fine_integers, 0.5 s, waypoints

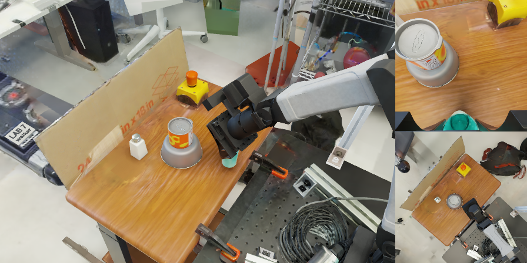R 412 -65 58, 56 -8 -82, -15 -99 0, 45. Camera 166 420 706, 40 -55 -73, -81 -59 1
41221,-6545,5771,29497,-2170,9217,4546

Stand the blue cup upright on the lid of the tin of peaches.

46445,-4600,16949,29068,-2119,10273,3427
